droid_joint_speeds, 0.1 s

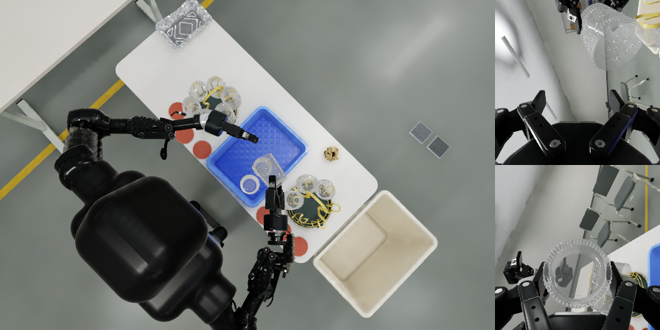R joints -17 -37 81 106 -70 21 25, 343 -146 363, 71 71 -1, 23 -25 -94, 69. L joints -16 27 -43 -94 71 -16 -30, 378 -23 414, 37 -93 4, 20 4 -98, 87. Camera 211 -150 1388, 9 9 -99, 72 -70 0

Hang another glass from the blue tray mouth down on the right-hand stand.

[-0.71, -0.88, 0.82, 0.32, -0.99, 0.37, -0.78, 0.38, 0.00, 0.00, 0.00, 0.00, 0.00, 0.00, 0.00, 0.00]
